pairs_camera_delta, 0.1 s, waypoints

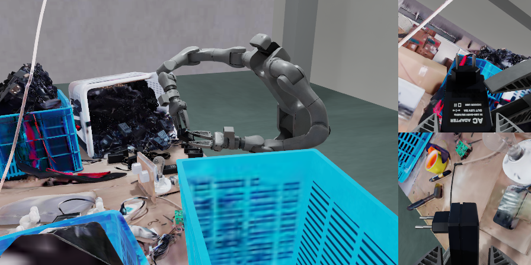R -75 -11 1831, 30 83 -46, -61 54 58, 46. L -38 29 1821, -99 -10 -14, -2 -74 67, 54. Camera 843, 0 -94 -34

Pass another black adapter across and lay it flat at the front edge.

R: position x=-17 y=-14 z=+10 rotation rx=-0.5 ry=-0.4 rz=+0.7 grip=+11 | L: position x=+5 y=+2 z=+10 rotation rx=-0.1 ry=+0.0 rz=-0.1 grip=-41
